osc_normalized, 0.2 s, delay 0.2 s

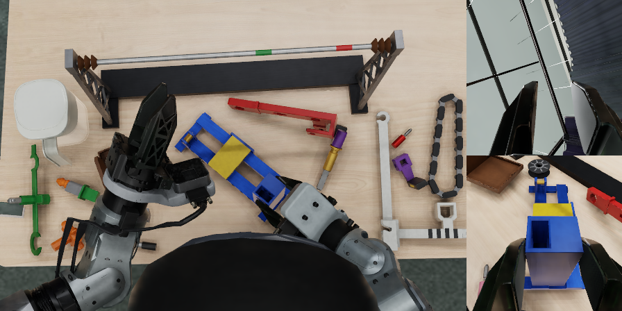R 192 -33 92, 55 67 -50, 77 -63 0, 37. L 263 94 302, 80 -37 47, 59 38 -71, 27. Camera 109 20 821, 18 0 -98, 2 -100 0

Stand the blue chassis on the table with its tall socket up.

[-0.014, -0.001, -0.031, 0.018, -0.030, 0.003, 1.00, 0.000, 0.002, 0.003, 0.000, 0.000, 0.000, 0.35]
